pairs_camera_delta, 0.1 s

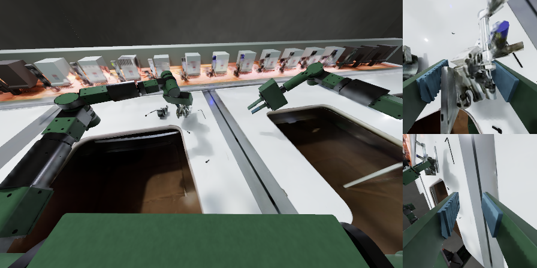R 284 -139 632, -68 48 55, 73 49 47, 32. L -120 -181 757, 10 23 97, 98 15 -13, 61. Base. Head 0 46. Camera 1283, 0 -69 -72

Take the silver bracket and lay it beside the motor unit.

R: position x=+0 y=+0 z=+0 grip=-2 | L: position x=-13 y=+0 z=+21 rotation rx=-0.1 ry=-0.1 rz=-0.3 grip=-41 | head pan=+0.0 tilt=-0.1
